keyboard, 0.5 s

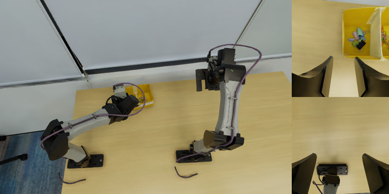R 294 672 434, -2 88 48, 100 -1 5, 87. L -153 836 443, -19 53 82, 98 1 22, 40. Camera 998, -1 87 50, 100 1 0

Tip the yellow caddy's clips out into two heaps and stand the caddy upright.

L> a1 x1
